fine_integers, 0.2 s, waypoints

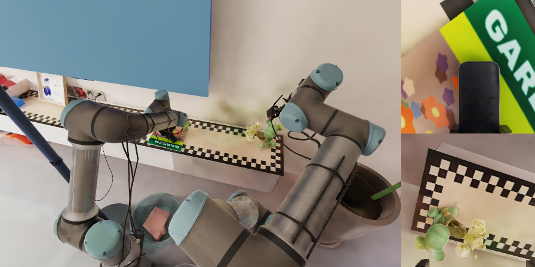R 374 -366 405, 47 1 -88, -1 100 0, 87. L 666 159 23, 0 0 -100, -66 75 0, 37. Camera -232 -19 951, 70 -2 -72, -3 -100 0
37371,-36616,40461,-188,26567,48,8698,66640,15906,2293,-11026,29412,6,3687

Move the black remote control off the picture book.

37371,-36616,40463,-188,26567,48,8760,66823,16379,4459,-11030,29398,-15,5
